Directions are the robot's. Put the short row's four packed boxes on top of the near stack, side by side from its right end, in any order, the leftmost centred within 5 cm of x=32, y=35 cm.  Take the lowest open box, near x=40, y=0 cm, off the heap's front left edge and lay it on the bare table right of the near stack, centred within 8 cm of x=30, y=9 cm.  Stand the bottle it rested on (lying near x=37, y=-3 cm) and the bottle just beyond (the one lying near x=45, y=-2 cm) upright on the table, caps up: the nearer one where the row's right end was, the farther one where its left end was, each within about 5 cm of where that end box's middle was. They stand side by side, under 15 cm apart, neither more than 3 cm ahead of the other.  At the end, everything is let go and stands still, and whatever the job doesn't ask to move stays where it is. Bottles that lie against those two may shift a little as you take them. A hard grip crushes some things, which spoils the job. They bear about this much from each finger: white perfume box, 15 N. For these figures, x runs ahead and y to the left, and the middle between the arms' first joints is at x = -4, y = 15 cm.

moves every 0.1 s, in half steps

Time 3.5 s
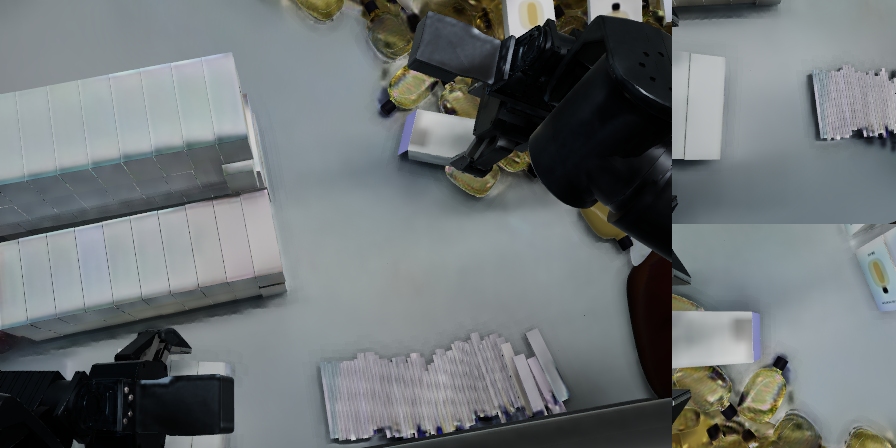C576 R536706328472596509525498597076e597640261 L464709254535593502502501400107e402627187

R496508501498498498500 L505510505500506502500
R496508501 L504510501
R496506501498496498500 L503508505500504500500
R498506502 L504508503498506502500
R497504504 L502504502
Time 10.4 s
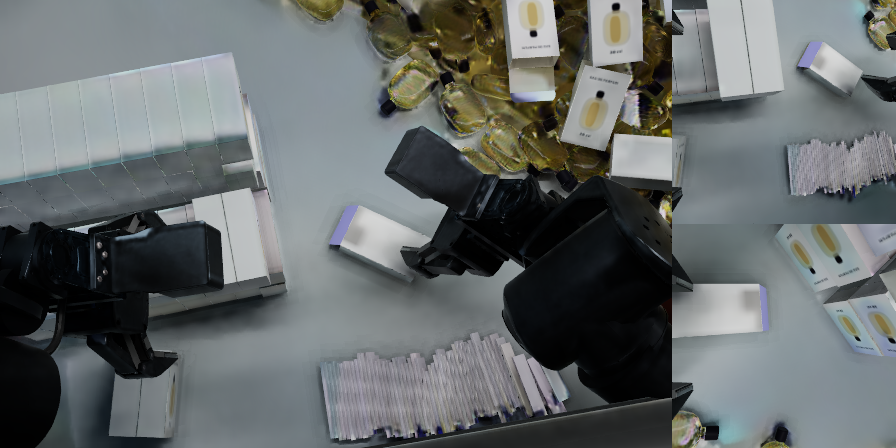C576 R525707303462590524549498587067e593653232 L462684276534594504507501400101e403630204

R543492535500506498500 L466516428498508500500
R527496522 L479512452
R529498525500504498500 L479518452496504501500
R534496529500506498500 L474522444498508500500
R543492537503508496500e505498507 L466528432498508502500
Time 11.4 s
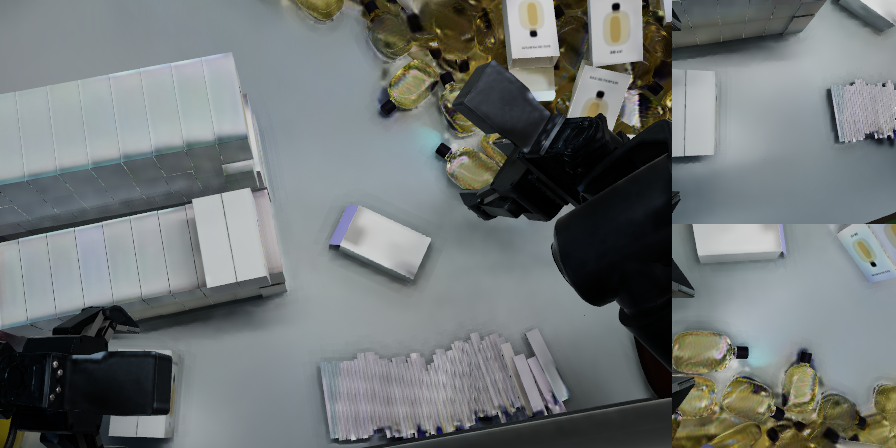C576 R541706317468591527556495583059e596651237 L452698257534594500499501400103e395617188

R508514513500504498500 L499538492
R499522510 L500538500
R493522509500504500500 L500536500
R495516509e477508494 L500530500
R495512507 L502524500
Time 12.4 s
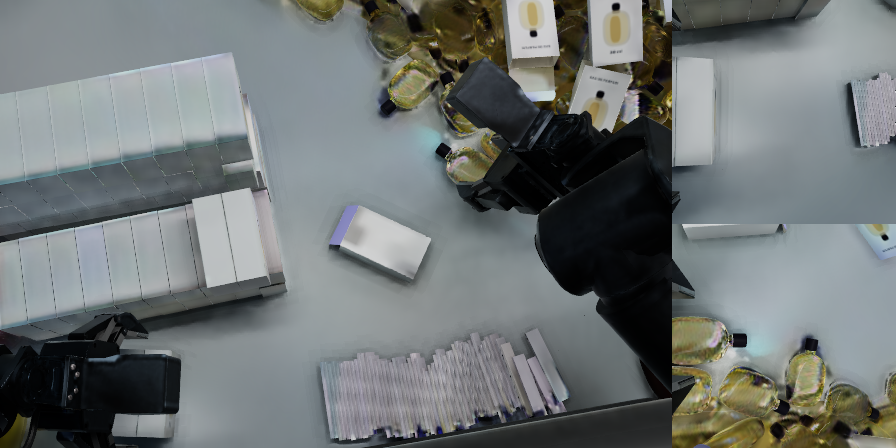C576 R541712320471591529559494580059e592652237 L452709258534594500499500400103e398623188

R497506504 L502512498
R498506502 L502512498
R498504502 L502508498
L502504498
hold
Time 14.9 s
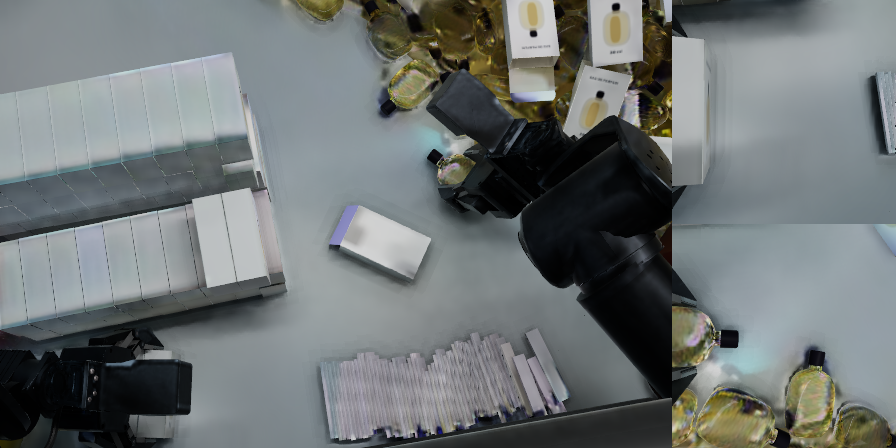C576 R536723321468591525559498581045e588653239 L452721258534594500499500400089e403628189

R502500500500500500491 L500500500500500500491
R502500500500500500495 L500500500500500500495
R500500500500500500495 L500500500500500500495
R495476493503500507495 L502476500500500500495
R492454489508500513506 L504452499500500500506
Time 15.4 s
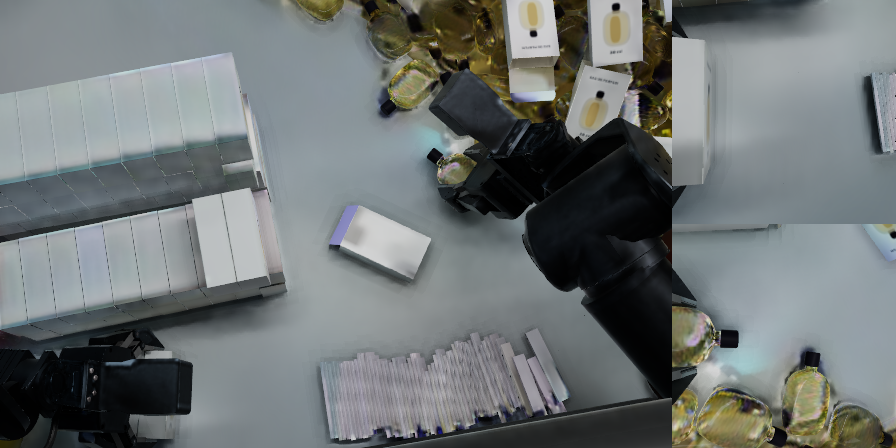C576 R536720320465590527559498581045e589653237 L452718257534594499499500400087e402627189

R490444486512500516500 L508422501
R490444484512500516500 L510408499
R490444484512500516500 L512400502
R492444487512500514500 L512400500
R495468491507500509500e517496482 L506440501
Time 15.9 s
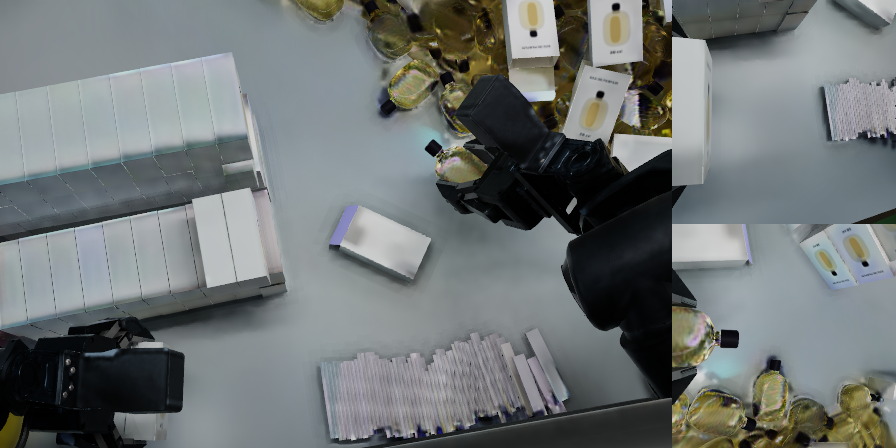C576 R533706317454581535559498581045e593653227 L455696258534594500499500400087e396619188

R499490496e512496500 L502482502
R504498503
hold
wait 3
R493494495504500501500 L502482525500494500500
R488490488510500503500 L505464549500486500500
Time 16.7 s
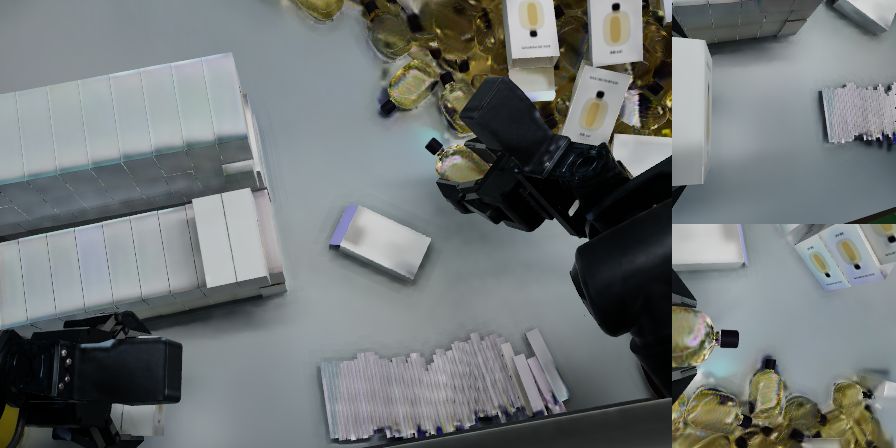C576 R533705317453580538559496581045e595653226 L455693260534594499502498400087e397620190

R485492480509498505500 L509454564504486499500
R489496478509500505500 L514474569504488499500
R490496482509500505500 L517494573502488498500
R489496480507500505500 L521502576502486498500
R494498485 L514498555502490500500
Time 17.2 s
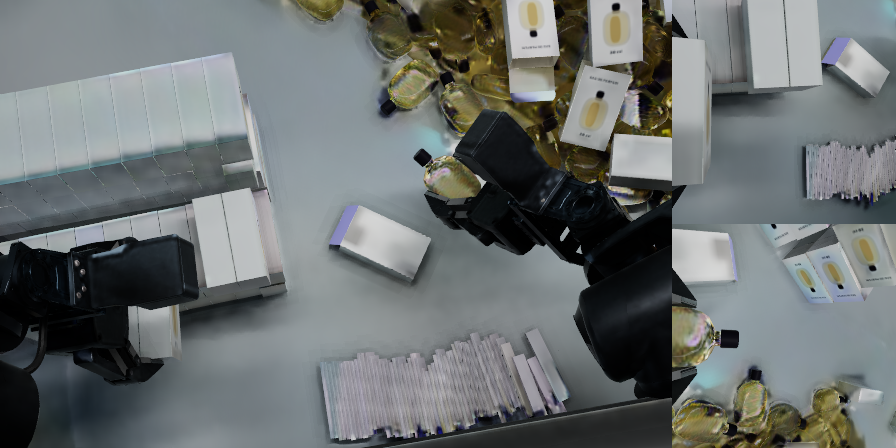C576 R529703313449574544558492581045e595652217 L458690276534594504514499401087e403631201

R492498485506500503500 L514498555502492498500
R490494486510500503500e513494478 L514502567502490500500
R489494482509500505500e514492474 L519500576502488500500
R494498485506500503500 L516498553502492498500
R491498480508500503500 L512510530
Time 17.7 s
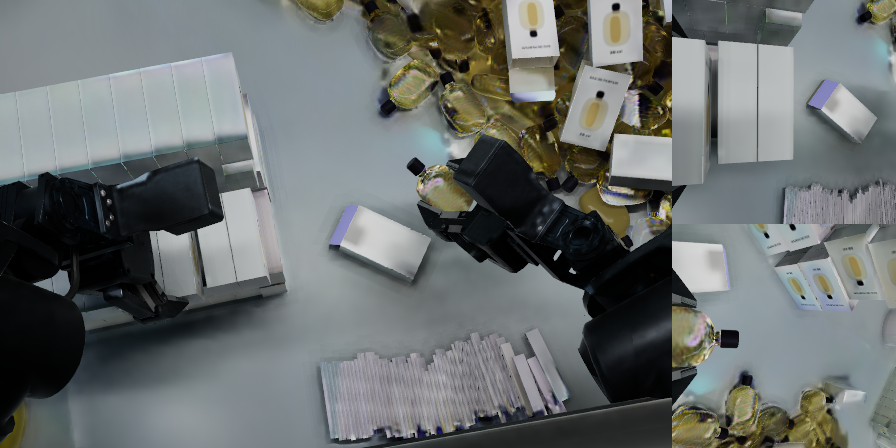C576 R527701310447568550559488580045e597651212 L461691289534594508522500403087e409637211

R483490477513500506500 L510526516
R480490471515500508500 L509524507
R480492469515500508500 L503516505
R481494467513498506500e515486466 L502508502500500500514
R481494467513498506500e517486470 L502504500500500500513
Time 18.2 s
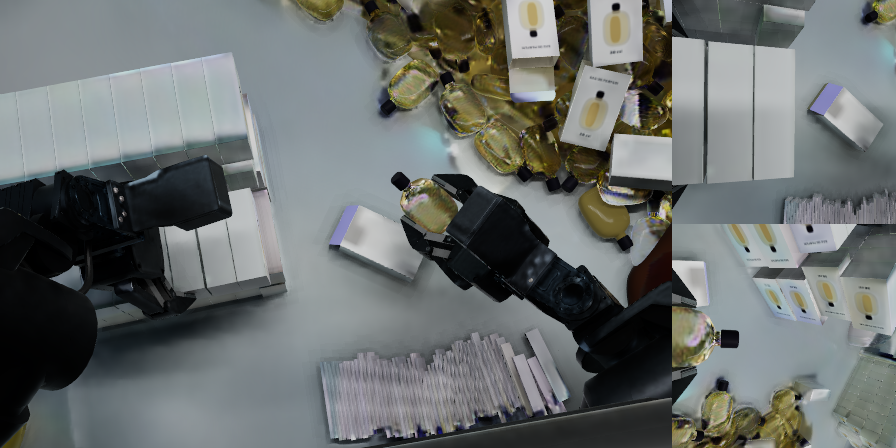C576 R522697305443556560560479577045e599649203 L462695291533594508523500403094e411638212

R482492469515498508500 L502498500500500500509
R482494469513500508500 L500496500
R485498467511500506500 L494478499497496491500
R482496469513498506500 L486458498496492485500
R484498469513498506500 L476442496497486481500
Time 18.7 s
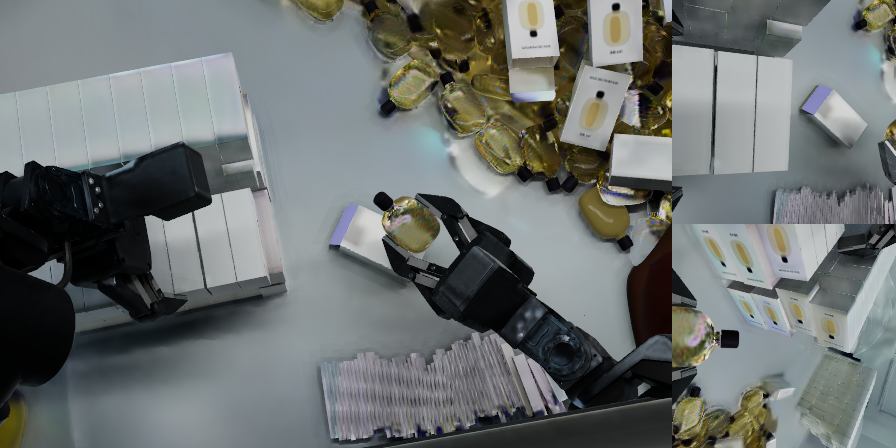C576 R517693299438542567561473574045e601646196 L461689290540591507526496404099e410638211

R486498472512500504500 L479434493495484479500
R489502478508500503500 L482450495496488485500
R485498478509500505500 L497454491497486481495
R483494475513500506500 L511448483492482474495
R480494471513498506500e507494495 L535458479492482473491
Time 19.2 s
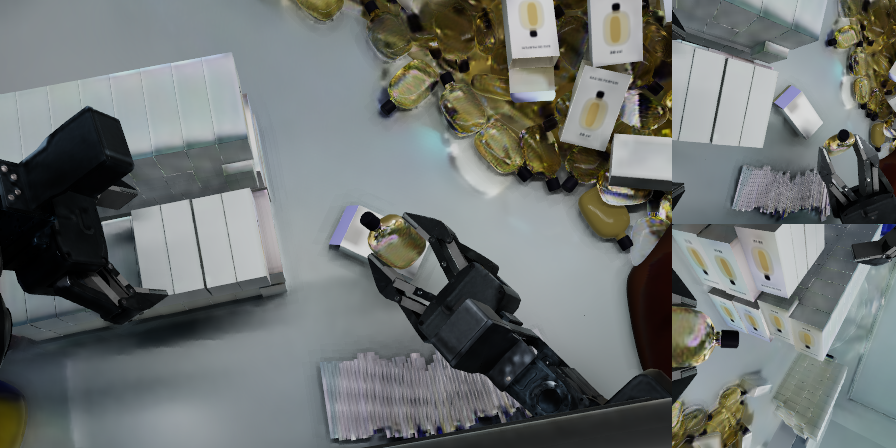C576 R514690294437530571563467570045e601645193 L461675287556582508537484409095e410638206

R482496471513498506500e507496497 L556474476494482473491
R489500480508498503500 L543490480497490481491
R491502480506500503500 L543492480496490483491
R487494480512500504500 L558490476493486479491
R487500480508498503500 L554492478495490481491
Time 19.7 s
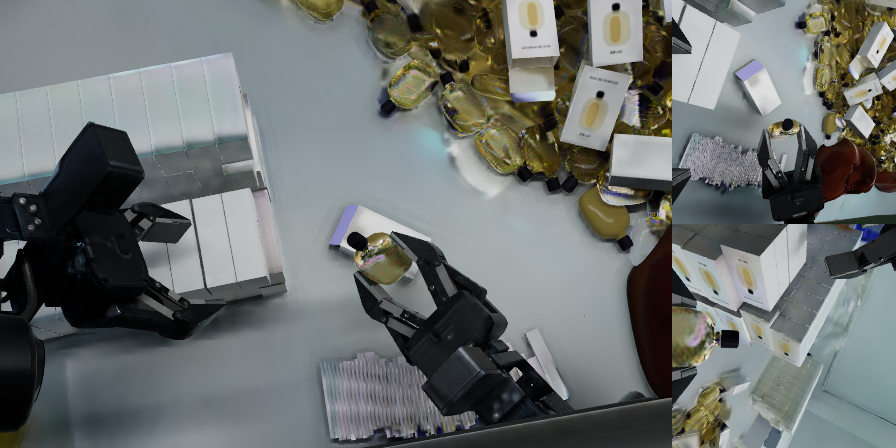C576 R510688290435520573564463567045e601644193 L474672282570571512544472415080e420645200

R487498480509498505500 L551494481495488481491
R485492480513500506500 L562496479493484477491
R487498482508500503500 L551498481495490481491
R486496484507500505500 L548514493495490481491
R485492480513500506500 L556526506493484477491
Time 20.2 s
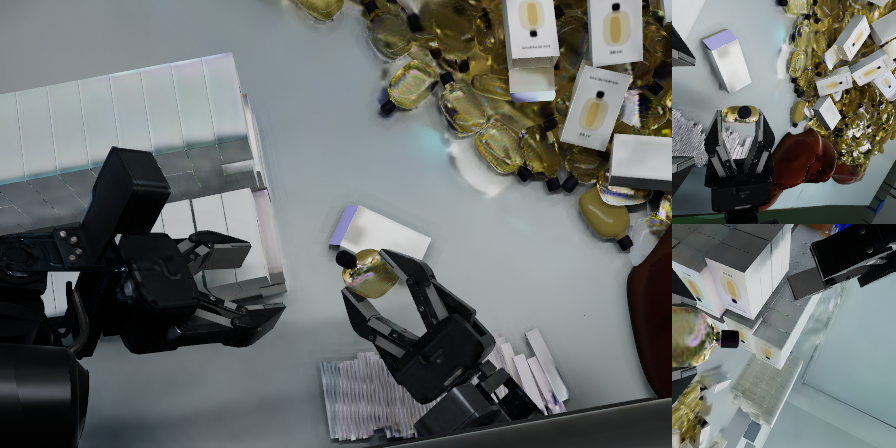C576 R507685285435509575566459563045e601644192 L487673280579558518547461421065e432651195

R486496484510498503500 L546524501493488481491
R485496492 L538524502497496493491
R484492496 L537526508500500500491
R484490496 L540524506498502498491
R490494497 L521512505500500498491
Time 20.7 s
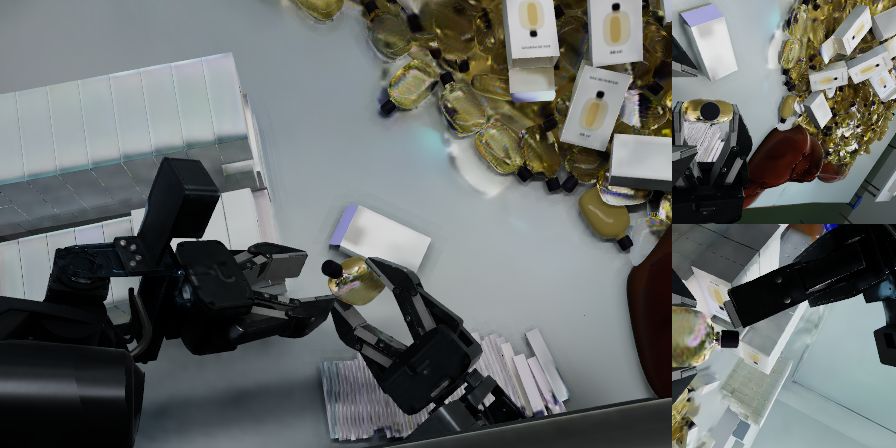C576 R504684284434507575566458562045e599645192 L497678281582554519547456424050e441654193

R490496497 L518510505500500500491e497500506
R490496497e503500505 L519512505500500500491e495500507
R491494495e505500507 L518512503500500500491
R492494497 L516510504500500500492
R494496499 L514508502500500500495
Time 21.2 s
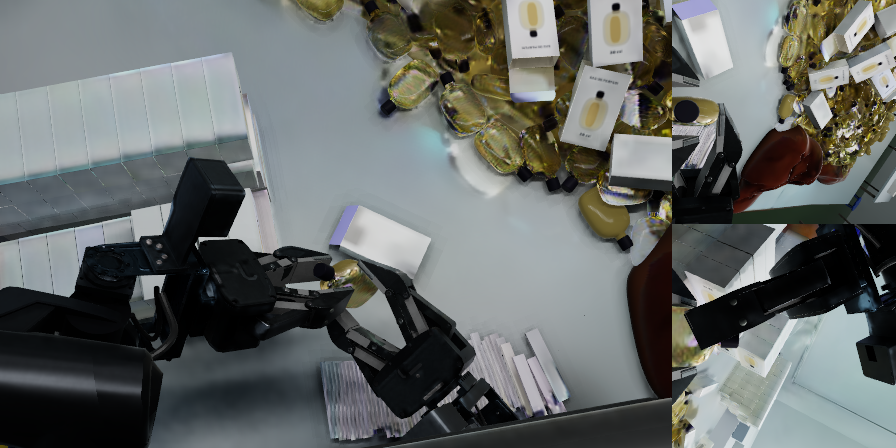C576 R503683283434507575566458562045e600645193 L501681282582554520547456424036e442654194

R496498499 L510506503
R494498499 L510506503
R494496499 L510506503e491498507
R494496499 L510504503e487498506
R496496499 L504506503
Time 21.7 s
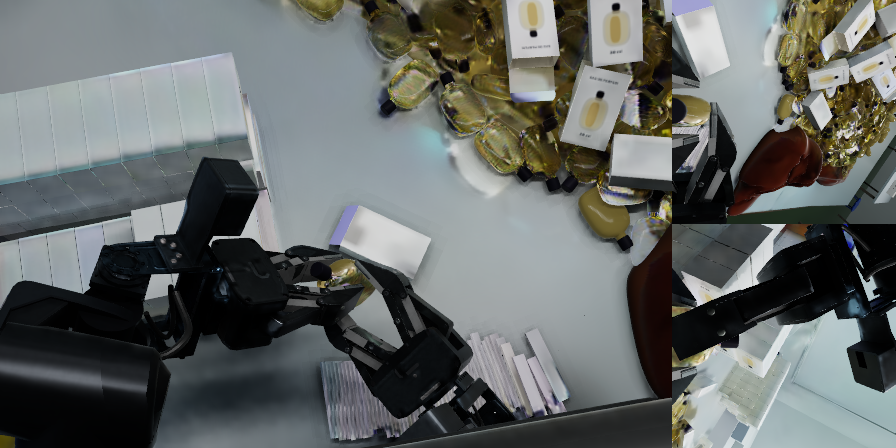C576 R502683283434507575566458562045e599645193 L503682282582554520548456424035e442654195

R496498499 L504504501500502500495
L502502500500500500495
L500500500500500500491
L500500500500500500491
L502500500500500500491
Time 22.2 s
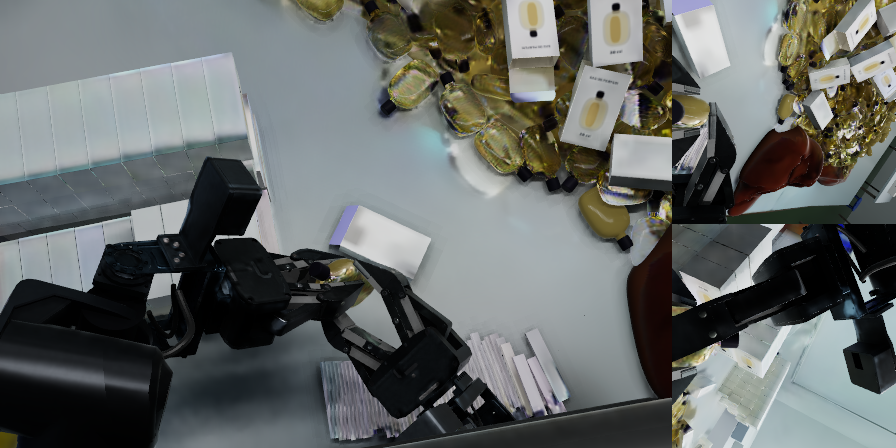C576 R502682283434507575566458562045e599645192 L503683282582554520547456424024e441654195

L502500500500500500491
L500500500500500500491
L500500500500500500495
L500500500500500500495
L500498500500500500495
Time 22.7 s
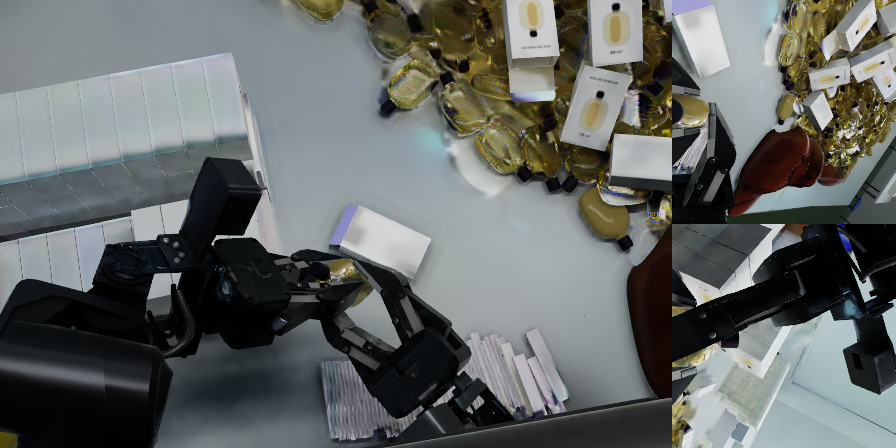C576 R502682283434507575566458562045e599645192 L503683282582554520548456424023e441654195

L500498500500500500506
hold
hold
R500500500500500500520 L502500500500500500490
R500500500500500500520
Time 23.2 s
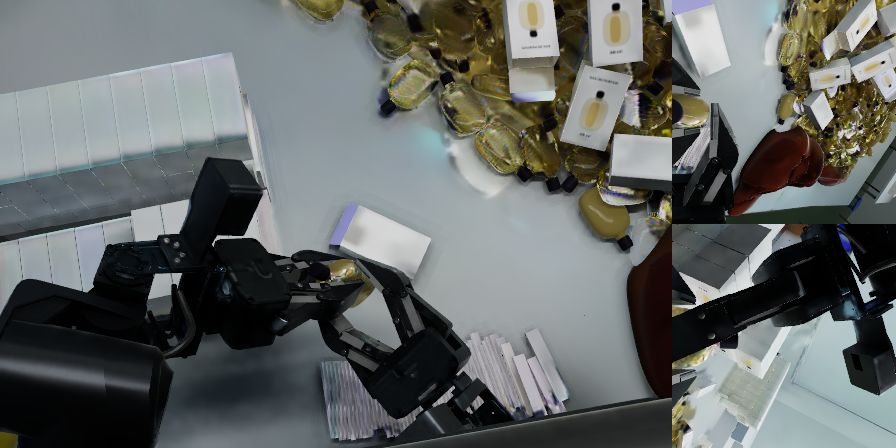C576 R502682283434507575566458562055e599645192 L503683282582554520547456424023e441654195

R502500498500500500514
hold
R522498475 L493490503
R541498454 L487482504
R536504459 L487484504e479494507
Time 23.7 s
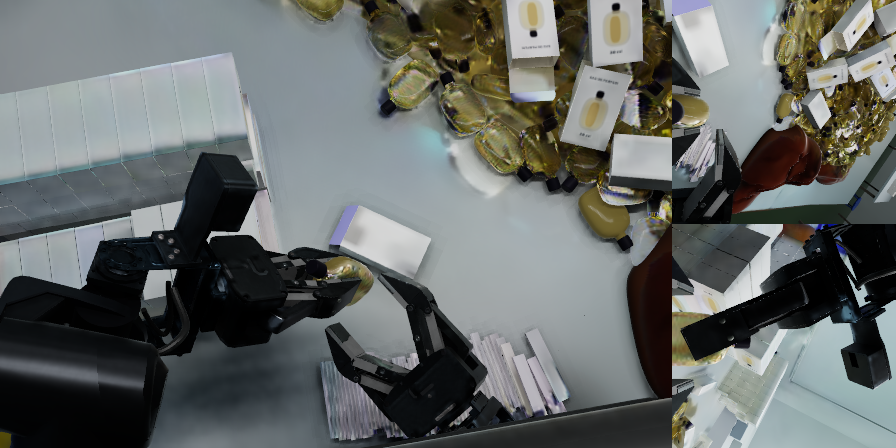C576 R506681278434506575566458562063e603642190 L503681282582554519547455424023e440654195

R545506495491502495500 L480500485503502507490e468490487
R559504523487506492500 L469512467506504515490
R568504534487506490500 L470516455504504515490
R561510539485506490500 L471516453504504515490
R557514549485506490500 L471516453504504515490
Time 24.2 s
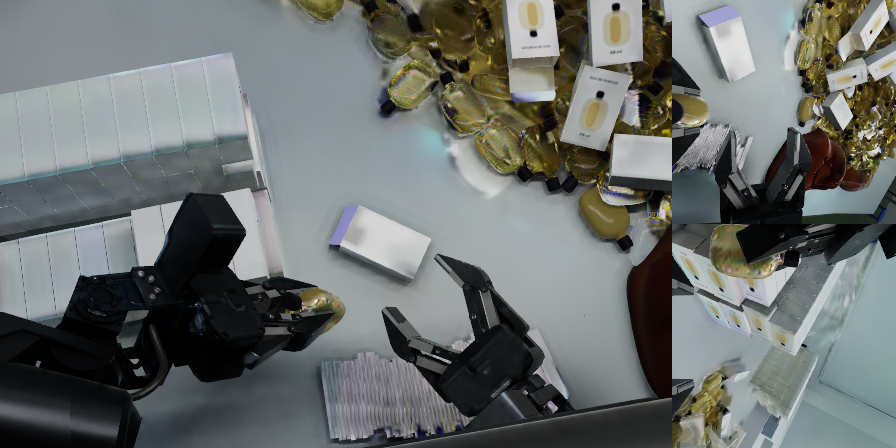C576 R519684284438520576566462565063e610637189 L496683274576562520550464421023e432650189

R553514550487506490500 L471516453504504515490
R546516555487506490500 L468520457504504517490
R537518562487504492500 L466522458504506517490
R537516566489506492500 L467522461504506517490
R536516568489506490494 L467528467504504517490
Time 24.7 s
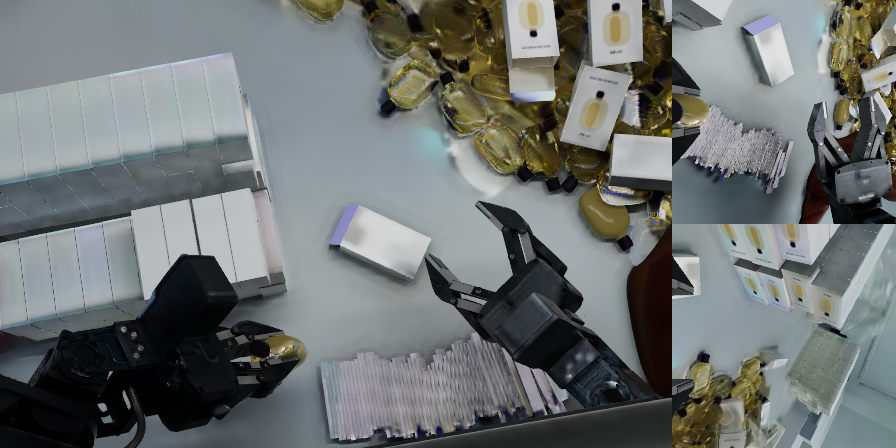C576 R530690298443536574566465567063e611639194 L487688265567572520551476417023e424644180

R535516566487506490494 L466534471504504517490
R534514568489506492500 L464536470502504516490
R532512568489506492500 L465540477502506516490
R536518568487506490500 L466544485504506517490
R534518570489506492500 L466544485504504515490
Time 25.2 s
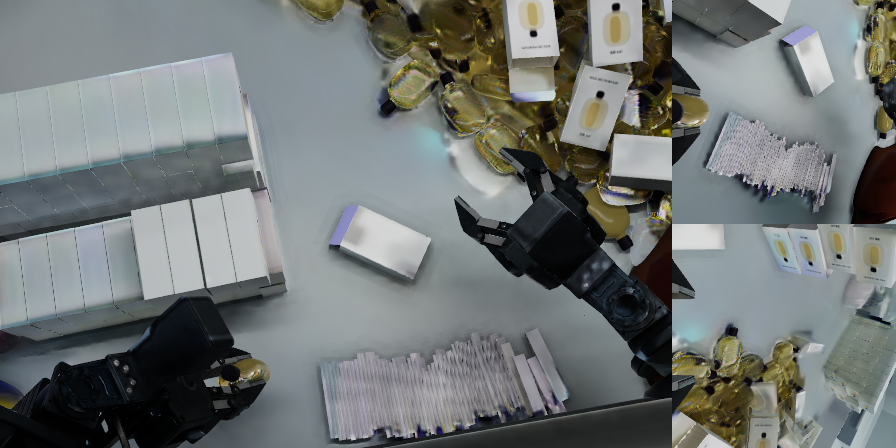C576 R538695314450549571566468568058e609644205 L479697261557580521550487414023e419638176

R530526569487506492495 L468546485502504514490
R524534566485506490495 L466548487502504516490
R519532563487506490500 L467544489502504514490
R503540551487506492500 L469542489502504514490
R490544537489506494500 L471538490502504512490
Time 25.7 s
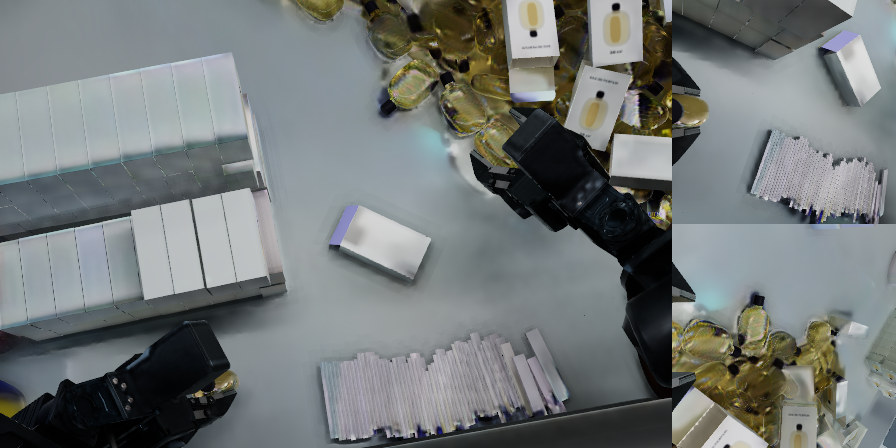C576 R543705327458562566567472569054e604649218 L470707259546586522549496413023e416636175

R486540528491504495500 L477532491501504510490
R491532523493502495500 L481528491501504510490
R493524519494502497500 L487520494501502506490
R494520515 L492520497
R492516513 L494522497
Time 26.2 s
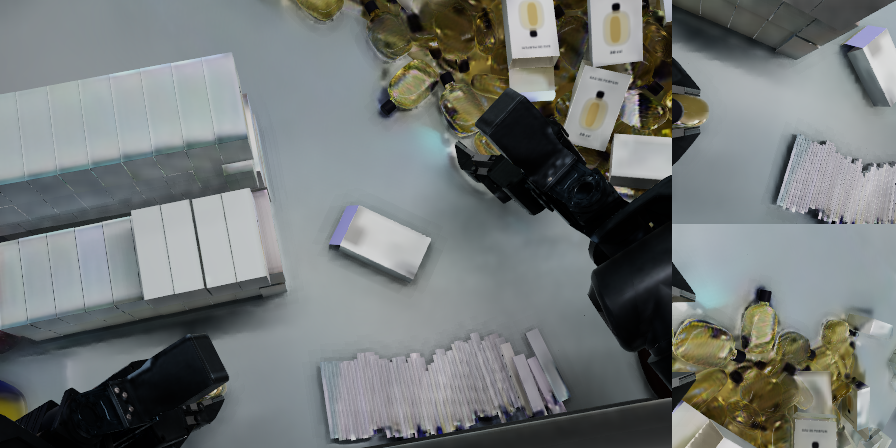C576 R540712332461567564568474569054e599651225 L467713258542588522547500412023e415635175

R494512511 L498520498
R497510510 L500514500
R497510508 L500512500
R497510508 L498512500
R497508508 L500510500
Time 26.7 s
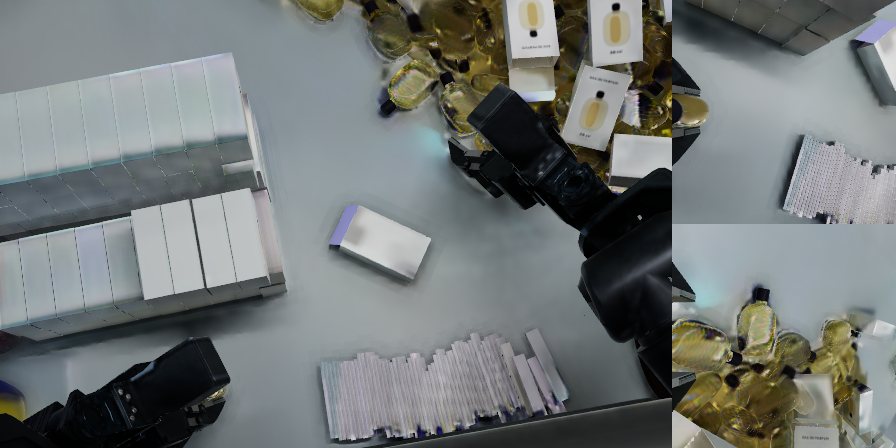C576 R539715334461567563567474569054e597652227 L467716258542588522547499412023e415636175

R499508508 L500510500
R499506506 L500508500
R500504502 L498506500
hold
hold
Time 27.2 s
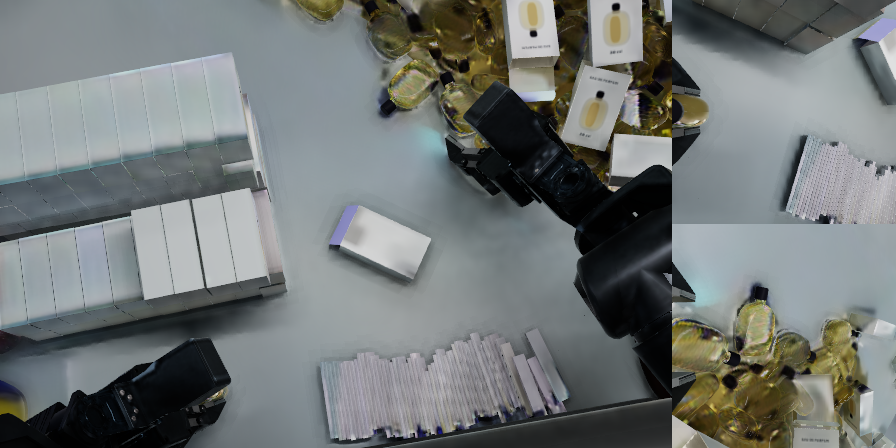C576 R539715335461567564567474569054e596652229 L467717258542588522547499412023e416636175

hold
hold
R491520517 L500500500502500500527
R481538532 L500500500500500500527
R481528521498502498500 L501500496498500500519
R487508504496506497500 L498498500500500500505
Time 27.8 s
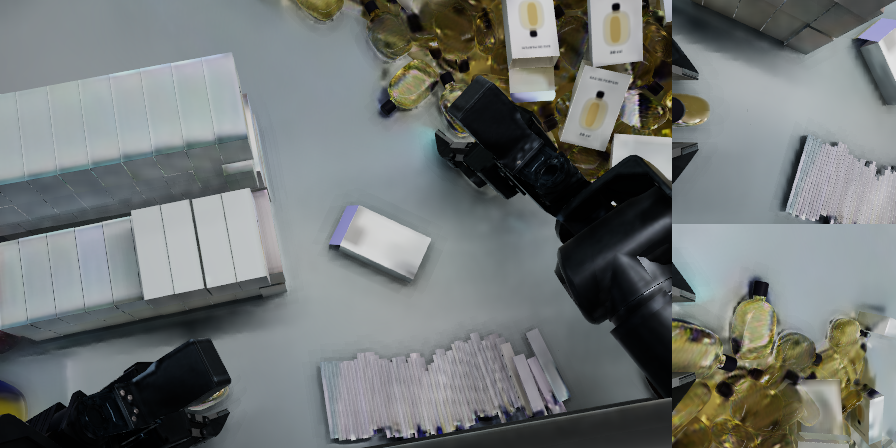C576 R536721338463568563568473568054e592653232 L467717258542588522547500412047e415636175

R483500491494506497500 L500478500
R476500482492506497500 L500460500
R475496480490508501500 L500442500
R479496479488510502500e491502505 L500430498
R486496486491506503500e503498509 L500448500
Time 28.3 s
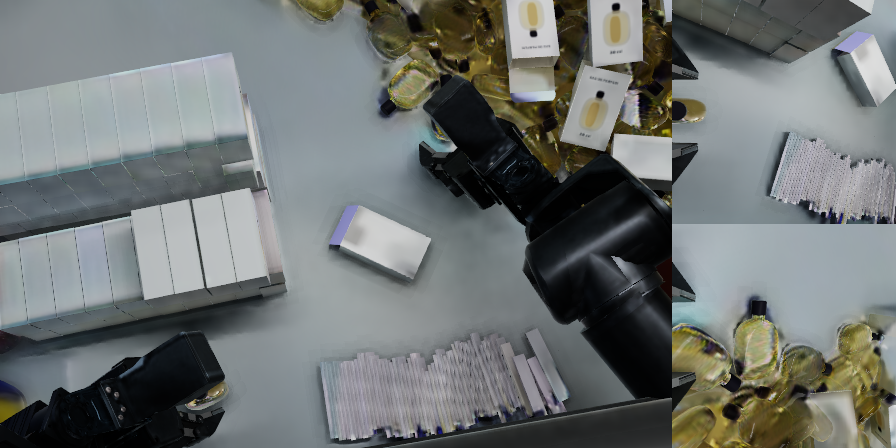C576 R532721334468574560573479565054e587654233 L467705258542588522547500412048e413633174

R492496501486506502508 L503452505499500496500
R499498508480512501508 L505446507497498491500
R491490517483512504506 L504444513499498492500
R494494511490506502500 L501468508
R499496510492506501500e500494528 L502474510501498496500
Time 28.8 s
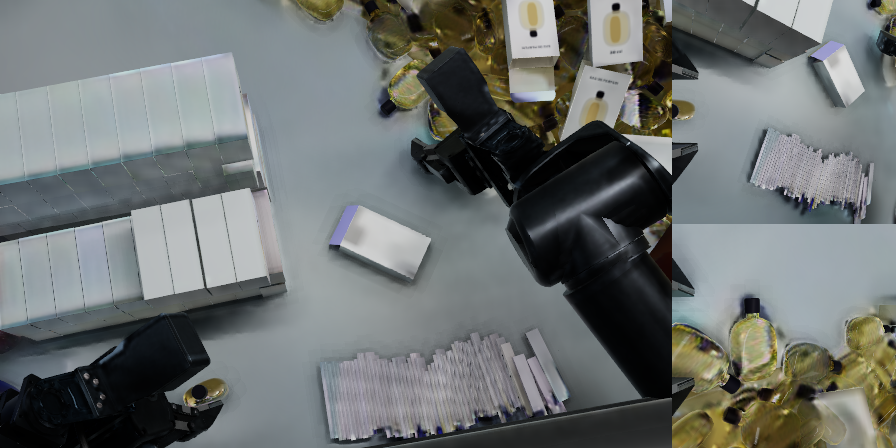C576 R530721335472581552578488562061e583654239 L468695259547586521548495412048e412633175

R501498506490508501500e500492530 L505472509497498493500
R504494511490506499500 L504472511499498492500
R501494508492504499500 L504476513501498494500
R499494506494504501500 L503482507499498496500
R499498504494504501500 L503486507
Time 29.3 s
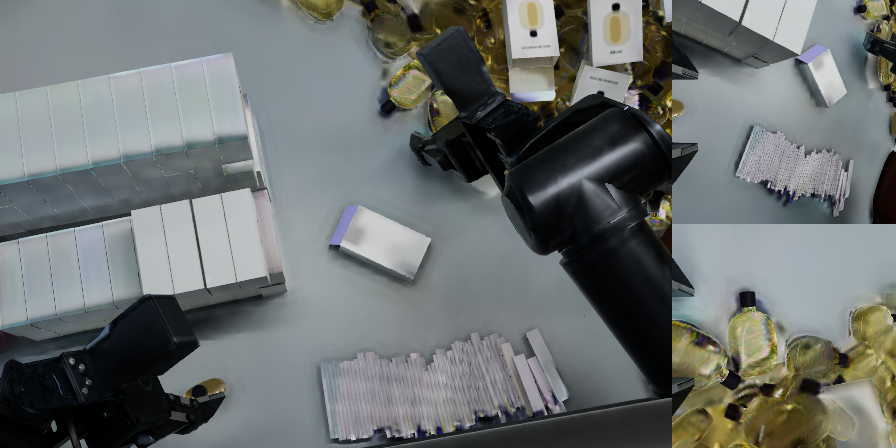C576 R531720336474585547581492559061e582652244 L469689261551584520549491413048e412634176

L501488506501498496500
R498498502496502501500e508494517 L503488505
R500500500494504501500e509492520 L502490502499500496500
R507498507 L504490503
R502498502496502499500 L499490506
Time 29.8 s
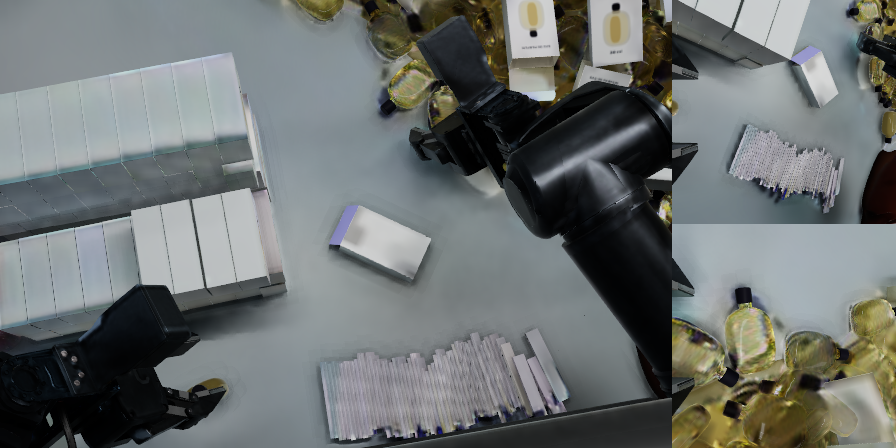C576 R531720337475586545582494557061e582651247 L470687262553582520549489414048e413634177

L502494502
hold
R496502497
hold
hold
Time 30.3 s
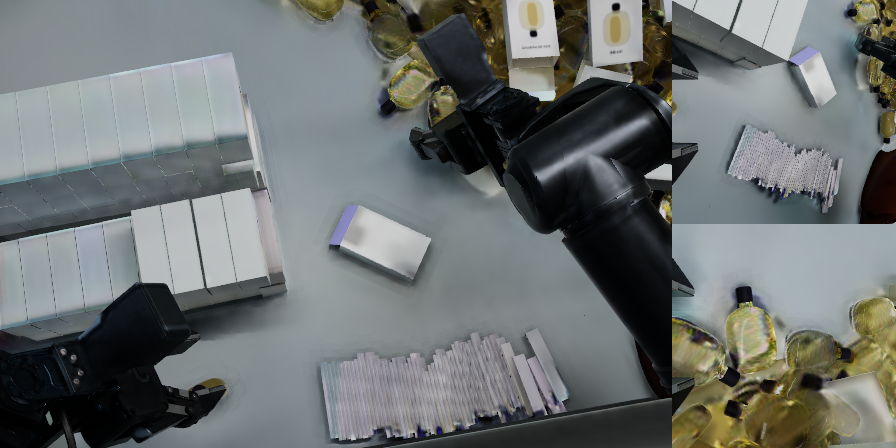C576 R531720337475586544582495557061e581651247 L470686262553582520549489414048e413635177

hold
hold
R502500502500516500500
R503502507500532500500
R495504503499536504500
R498504502499538504500
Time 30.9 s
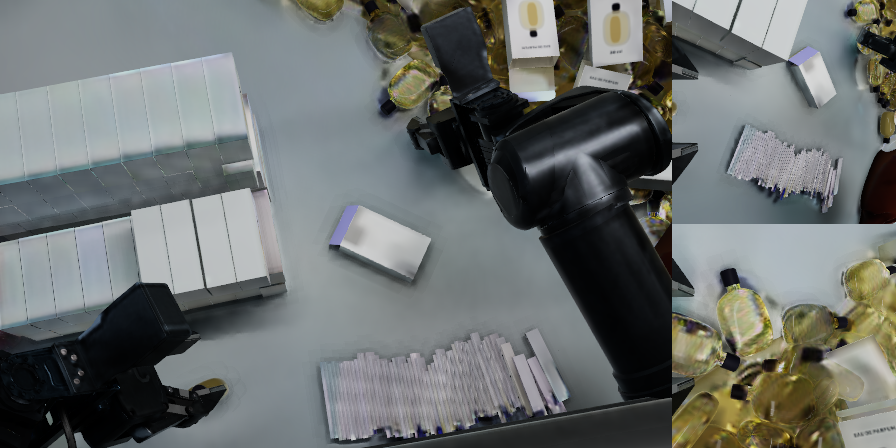C576 R532719339486586549592493538061e573653244 L470686262553582520549489414048e413635177

R500504502499538504500e460504486
R498506502499538504500e475500494
R507506507500536502500
R501504506500536502500
R501510506501522504500
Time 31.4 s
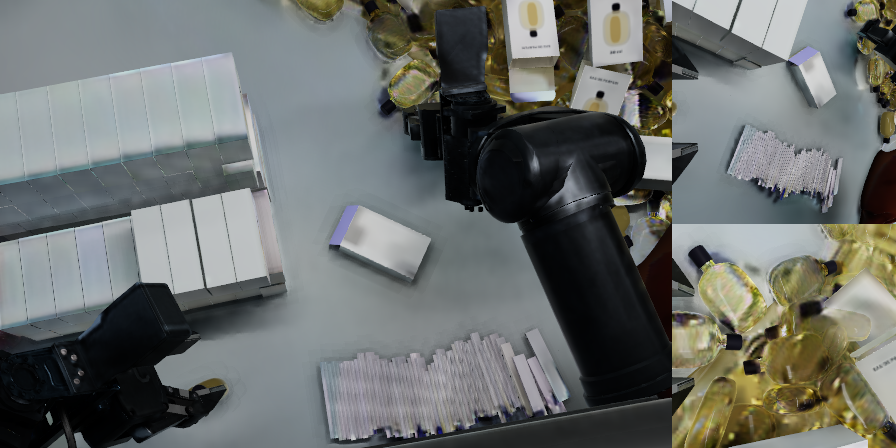C576 R532721340501586552600496506061e567653243 L470686262553582520549489414048e413635177

R501520504501504506500
R502516500499500504494e523498509
R504508499498500500494e519498509
R508500503500498498487
R502498502502500498487
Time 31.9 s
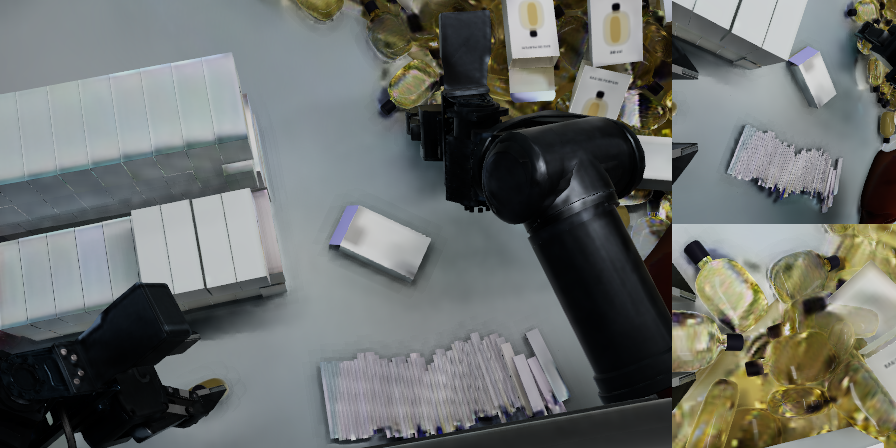C576 R532723340499586551600498505050e570653244 L470686262553582520549489414048e413635177

R502500500500500500487
R500500500500500500487
R500500500500500500487
R500500500500500500494
R500500500500500500494
